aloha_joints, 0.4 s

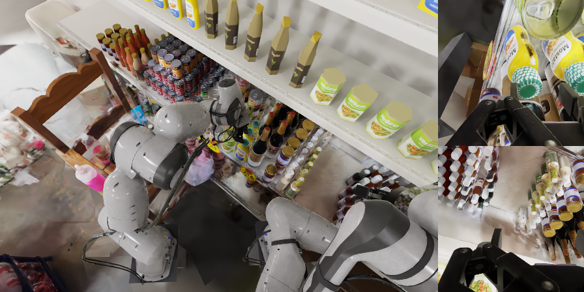R joints -33 -90 -15 -138 -11 76 -22, 39 -431 664, 42 -22 -88, 37 93 -5, 89. L joints -37 18 -1 -114 -25 132 93, 452 -142 293, -15 -28 -95, 90 -43 -1, 55. Camera -127 13 1275, 48 -3 -88, -4 -100 1
[-0.639, 0.321, -0.017, -1.985, -0.430, 2.311, 1.624, 0.62, -0.575, -1.570, -0.254, -2.401, -0.185, 1.333, -0.377, 1.00]

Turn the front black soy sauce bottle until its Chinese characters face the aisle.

[-0.652, 0.153, -0.032, -2.170, -0.530, 2.449, 1.445, 0.79, -0.575, -1.570, -0.254, -2.401, -0.184, 1.333, -0.377, 1.00]
